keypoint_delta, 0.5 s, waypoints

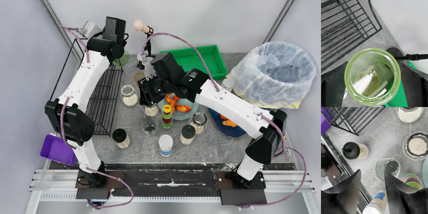R -77 590 374, -72 63 30, 60 34 73, 36. L -231 557 607, -48 51 72, 58 -42 69, 74. Camera 860, -2 87 50, 100 3 0

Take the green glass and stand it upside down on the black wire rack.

R458566464559567485559534504 L460519541402505430458438471
